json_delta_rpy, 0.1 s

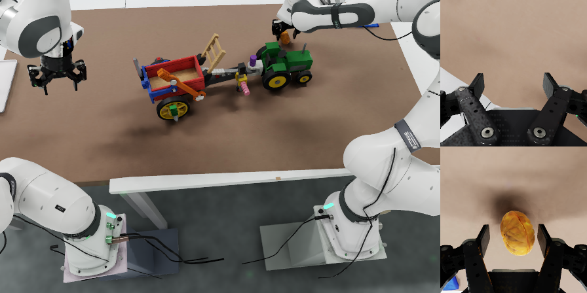R 681 -303 28, 17 0 -99, -7 100 -1, 64. L 339 459 184, -9 33 -94, 39 -86 -34, 78. Camera -235 17 914, 44 -3 -90, -6 -100 0

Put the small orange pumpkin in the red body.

{"right": {"position": {"x": 0.2, "y": 0.1, "z": 0.4}, "grip": 0.74}, "left": {"grip": 0.89}}
